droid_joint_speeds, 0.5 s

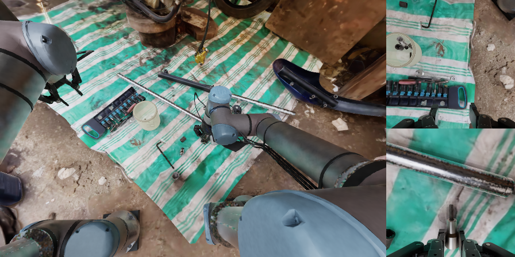R joints 87 -88 135 -128 -87 -159, 345 -126 35, -16 7 -98, -38 -92 0, 21. L joints 84 -99 102 -93 -90 -53, 436 350 308, -1 0 -100, -75 66 1, 48. Camera 82 11 766, 41 -11 -91, -11 -99 7

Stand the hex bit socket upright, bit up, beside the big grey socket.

[0.02, -0.04, 0.05, -0.06, -0.02, 0.02, 1.00, 0.00, 0.00, 0.00, 0.00, 0.00, 0.00, 0.45]
